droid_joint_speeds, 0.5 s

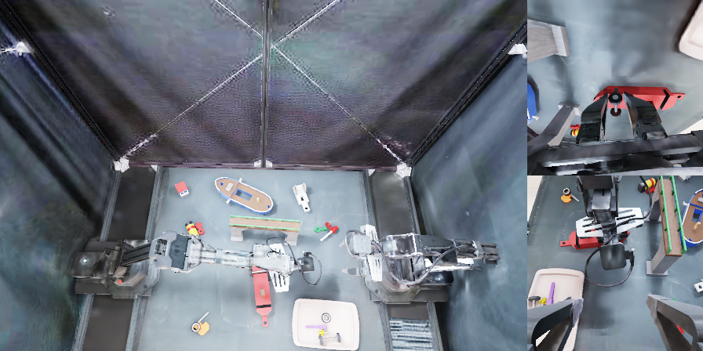R joints -2 -55 43 0 59 0, 1 -243 259, 1 66 -75, 100 -1 1, 65. L joints -2 41 -28 4 84 -13, -1 -32 54, 9 11 -99, -98 -16 -11, 29. Camera -222 6 1251, 44 0 -90, 2 -100 1

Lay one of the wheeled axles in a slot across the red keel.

[0.00, 0.00, 0.00, 0.00, 0.00, 0.00, 0.00, 0.00, 0.18, -0.28, -0.01, 0.23, 0.05, 1.00]
